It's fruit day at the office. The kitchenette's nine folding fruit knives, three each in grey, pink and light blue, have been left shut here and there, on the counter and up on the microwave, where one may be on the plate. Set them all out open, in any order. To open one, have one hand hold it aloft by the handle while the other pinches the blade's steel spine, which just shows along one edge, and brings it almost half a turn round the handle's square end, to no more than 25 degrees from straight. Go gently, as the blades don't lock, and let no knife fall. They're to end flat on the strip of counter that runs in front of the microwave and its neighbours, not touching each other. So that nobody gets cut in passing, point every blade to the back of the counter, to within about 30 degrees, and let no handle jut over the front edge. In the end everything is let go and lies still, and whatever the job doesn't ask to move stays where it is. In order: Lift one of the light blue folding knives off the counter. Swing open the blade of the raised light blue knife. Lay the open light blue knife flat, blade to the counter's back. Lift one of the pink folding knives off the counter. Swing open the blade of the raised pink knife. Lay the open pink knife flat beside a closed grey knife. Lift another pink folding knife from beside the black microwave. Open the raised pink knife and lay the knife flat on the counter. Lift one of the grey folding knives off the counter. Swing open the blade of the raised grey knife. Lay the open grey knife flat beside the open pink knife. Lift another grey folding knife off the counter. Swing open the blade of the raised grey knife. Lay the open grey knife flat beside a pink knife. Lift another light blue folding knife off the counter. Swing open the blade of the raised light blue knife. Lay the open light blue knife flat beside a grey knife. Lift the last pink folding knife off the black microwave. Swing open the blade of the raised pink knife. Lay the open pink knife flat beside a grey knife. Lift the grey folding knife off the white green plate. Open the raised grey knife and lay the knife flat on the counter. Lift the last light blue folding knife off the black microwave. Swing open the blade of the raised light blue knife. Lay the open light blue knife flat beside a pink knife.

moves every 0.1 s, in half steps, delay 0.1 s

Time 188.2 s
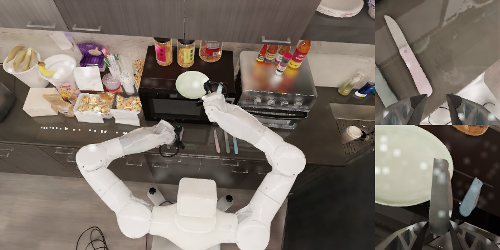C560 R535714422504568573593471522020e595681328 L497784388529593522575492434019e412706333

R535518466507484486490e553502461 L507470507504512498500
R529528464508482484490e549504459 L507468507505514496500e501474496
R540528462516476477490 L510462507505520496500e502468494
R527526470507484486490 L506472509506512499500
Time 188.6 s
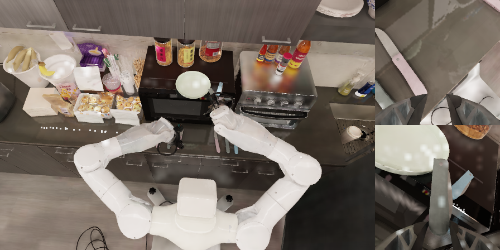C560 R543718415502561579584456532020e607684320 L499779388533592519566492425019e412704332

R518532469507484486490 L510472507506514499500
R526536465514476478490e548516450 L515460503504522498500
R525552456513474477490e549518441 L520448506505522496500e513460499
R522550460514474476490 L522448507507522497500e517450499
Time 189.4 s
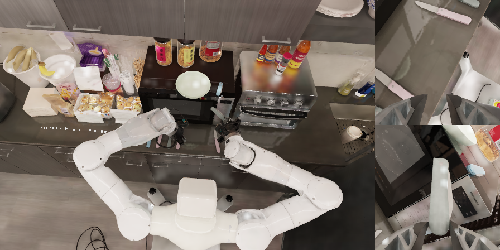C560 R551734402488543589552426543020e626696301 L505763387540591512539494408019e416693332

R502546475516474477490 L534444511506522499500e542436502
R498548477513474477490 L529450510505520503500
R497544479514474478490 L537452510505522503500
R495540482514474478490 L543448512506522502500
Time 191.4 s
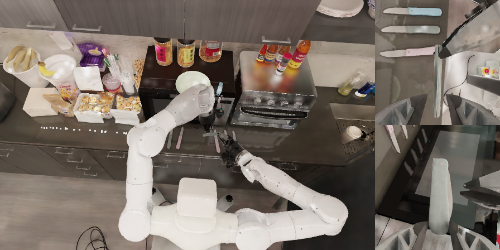C560 R547754392445523580476404511020e633706286 L537751391524596488500488401019e468676342

L508510498
L508508498e508494496
L508506498e509492494
L504502501
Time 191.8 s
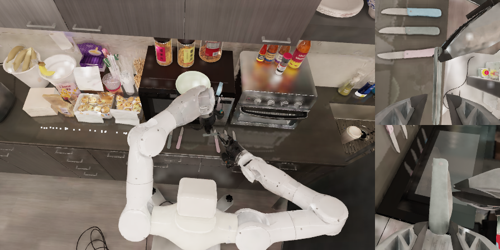C560 R547754392445523580476404511020e633706286 L538753391524596488500487401019e469677342

L504498501
L506496499
L504496501
L504496501
L504496501
L504496501
L504496501
L504496501
L504496501
L504496501
L503496499
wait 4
L503502499
L503504499
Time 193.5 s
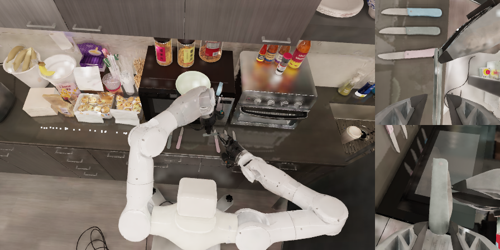C560 R547754392445523580476404511020e633706286 L538753391524596489500488401019e470676342

L501504498
hold
hold
hold
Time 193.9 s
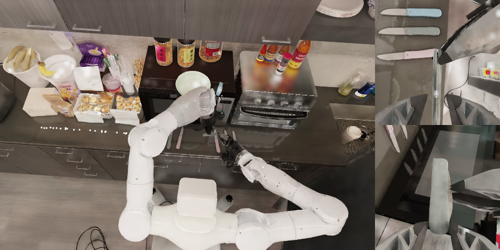C560 R547754392445523580476404511020e633706286 L538754391524596489499488401019e470676342

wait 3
L500500500500500500481
L500500500500500500481
L500500500500500500494
hold
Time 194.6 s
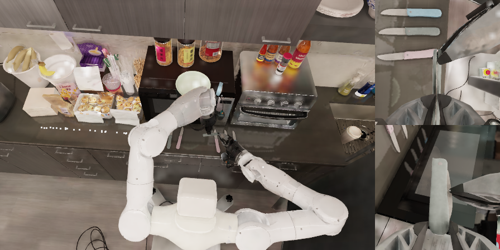C560 R547754392445523580475404511020e633706286 L539754391524596489499488401001e470676342

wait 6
R500500500500500500525
R500500500500500500525
R500500500500500500519
hold
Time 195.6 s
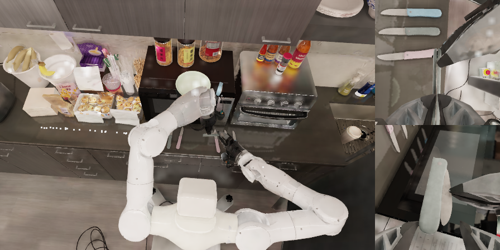C560 R547754392445523580476404511042e633706286 L539754391524596489499488401001e470676342

hold
hold
hold
R501500503499502512500 L499498502500500493499
R501500506500502522500 L497496501502500487499
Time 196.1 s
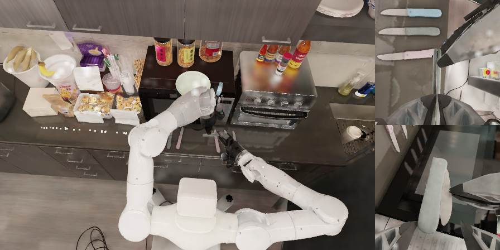C560 R547754392445522580477403511043e632706286 L539754391525596489499488401001e468676342

R503506507499502523500 L494494501501498474499
R504506508499504523500 L494490498500496464499
R502506504498502513500 L488490499498494463499
R500508500 L492490494498496463499
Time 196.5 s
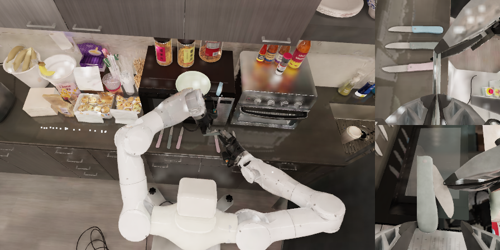C560 R548753394444512582494401510043e632707288 L537752392544589490499490401001e454678343

L492492497500498461499
R498504499 L489492498500498461499
R497520498500500500485 L488494499498496463499
R498534496500500500485 L488494499498496463499
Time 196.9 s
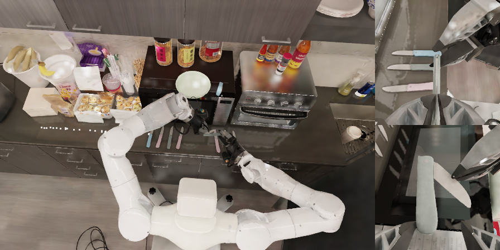C560 R548754394443512582494401510040e632707289 L536750391568573492498490401001e438684342

R498530496496500499491 L487494498498496463499e433558492
R496516499 L487494498500496461499e437562489
R496514499500502514471 L490494501499496466499
R498520496500502529472 L491498499497496472499
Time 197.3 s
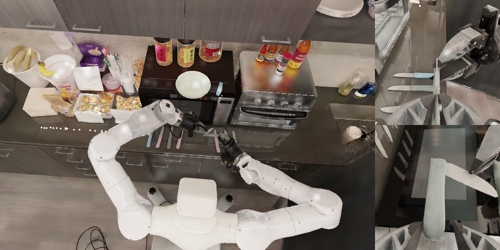C560 R547757394443510582497401510023e631707292 L533749391585552493498490401001e425695340

R499532494497502534482 L493496500499496473499
R496532495497502534482 L490496501500496471499
R493532496497504534482e489540538 L490496501500496471499
R491532496497504534490e486544539 L493498500499498473499
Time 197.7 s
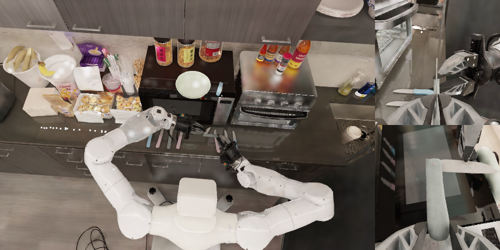C560 R547760393444497583519402510019e630710299 L532749391593535495499490401001e420702338

R489530495498502535490 L493496500501498474499
R486530496499502533490 L493496500502498472499
R484528494498502532490 L491498499500498471499e489546495
R483528493497502534490 L491498499499496473499e491546496
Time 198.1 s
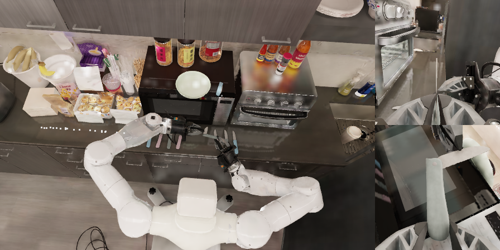C560 R546765393450482585546412508019e625720308 L529749392599513497499490401001e417710337

R482526495498502535490 L493496500499496473499
R479524496498500535490 L493498500499498473499
R479524496499500533490e476566510 L493500500500498471499
R479522496499502533490e476572500 L494500501502498472499
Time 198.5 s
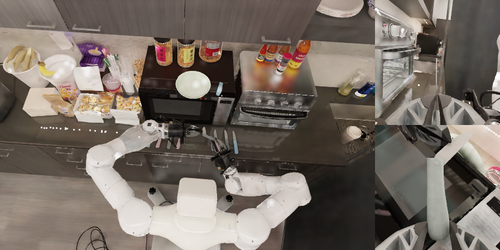C560 R543768393458470586568427507019e620730315 L527749391600493500499490401001e416719337

R486516496498502521490 L499500502500498486499
R485514497498500518490 L499500502499498487499
R482512498500500522490 L499498502501498481499
R482516495498500521490e486554486 L497504501501498484499
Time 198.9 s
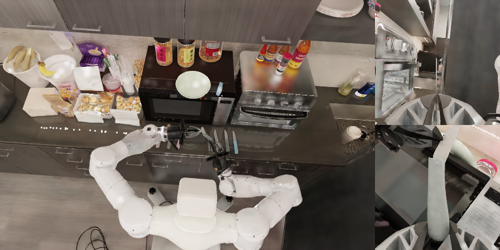C560 R541770392466462586580440505019e616740315 L526750391598479501499490401002e417725337

R483512496498500521490e488556475 L497500501501498484499
R483510496499502523490 L497500501499498483499
R482512498499502523490 L497502501499498483499
R487508498498500513490e488536482 L499500502501500488499
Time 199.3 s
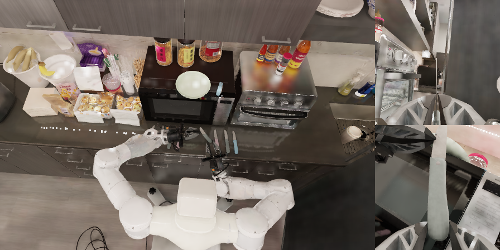C560 R538772392474458587589454504018e613749313 L525750391594467503499490401001e419730338

R492506497e500524478 Le504516498
R497504498 L504498501
R495504497
R494504498
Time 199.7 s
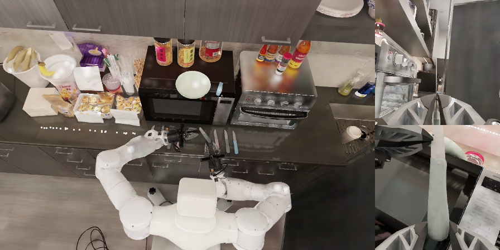C560 R538772392476457587590457503018e611753311 L525750391593464503499490401001e420733338

R494504498
R495504497
R493504496
R493504496
R492504497
R492504497
R492504497
R492504497
R492504497
R493504496
R495504497
R497502498
R497502498
R497502498 L500500500500500500517
R497502498 L500500500500500500517
L497500501500500500511
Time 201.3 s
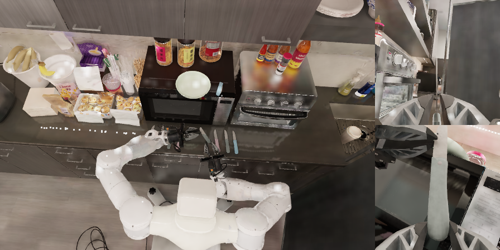C560 R537773392475457587590457505018e611753311 L526750391593464502498490401011e420733338

hold
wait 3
L494502501
L492504502
L471512500
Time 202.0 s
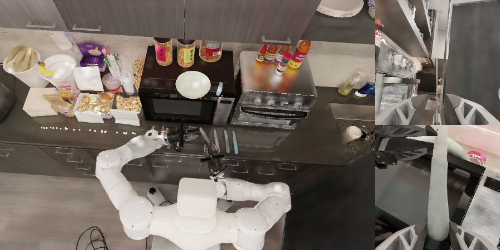C560 R537773392475457587590457505018e611753311 L525750391593464502498490400017e420733337

Re504518476 L452520499
R507502500484504502490e520512460 L458516505492488512521
R518506502469508506490 L476508508487480523521
R527498499464506510490 L490492501486482524511
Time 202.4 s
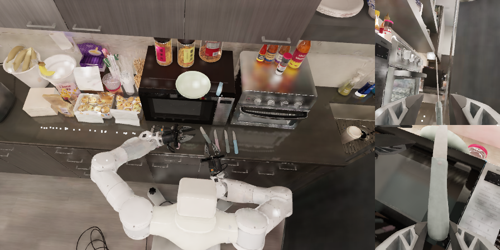C560 R538774392476462589590457505018e613754307 L518753392594467507503488401027e416732334

R538500497466506508490 L497490501484482523500
R553498497467506507490 L504480505484480523500e460466459
R557502497466504508490 L509476508484480523500e466470461
R564500497468506508490e541452446 L515462510487482520500
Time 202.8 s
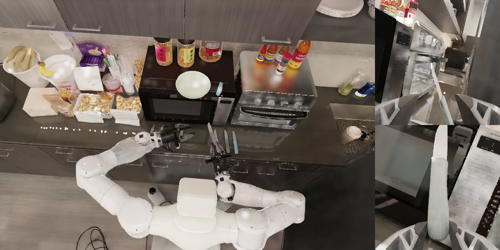C560 R546776391483487598593464511018e621747300 L517752395596488524521478405038e406723326

R565500496471506504490e538452444 L519462511487484520500
R545500497481504504490 L516474506491490513500
R545502497482502505490 L516472508494490513500
R557506497477504506490 L519470518488486518500
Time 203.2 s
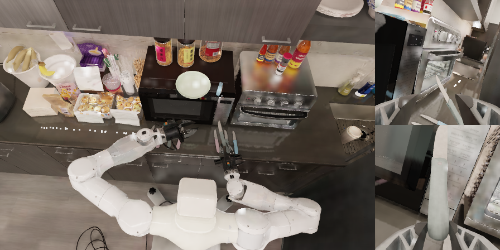C560 R560778390487509599595472515018e629736289 L520745398593505537537474411038e403717323

R555500501482506502490 L518464512491490513500
R549500499482502502490 L524468511493490514500
R560508497478504504490 L527470518491486518500
R556502499482504502490 L528462512494490513500
